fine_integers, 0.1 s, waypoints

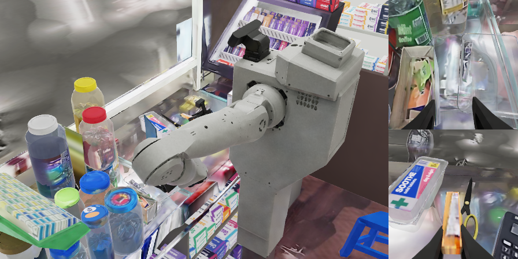R 490 -146 118, 95 -5 -31, -3 -100 6, 16. L 300 332 154, 81 0 -58, -1 -100 -2, 39. Camera -562 1294 1275, 48 -67 -56, -81 -58 0
48995,-14627,11782,24883,223,18039,1649,29971,33161,15445,-27829,259,-14344,3882

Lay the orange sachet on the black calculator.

48799,-24625,7782,24015,-2660,17368,0,29970,32932,15560,-27891,367,-14419,3966
